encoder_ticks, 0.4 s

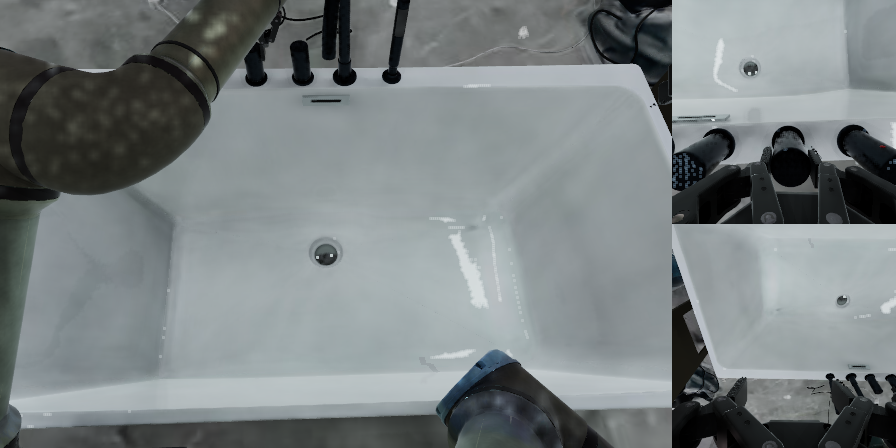R joints 44 -127 110 -96 -71 -42, 376 -376 977, 48 -2 -88, 0 100 -2, 88. L joints 70 -35 43 -96 -91 -16, 821 150 635, -5 1 -100, 5 100 1, 41. Camera 73 7 1309, 45 -3 -89, -3 -100 1
2545,608,3301,956,1239,1572,88,2848,1653,2536,955,1013,1864,41

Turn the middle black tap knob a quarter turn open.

2545,608,3301,956,1240,1572,88,2847,1652,2533,959,1014,1773,66
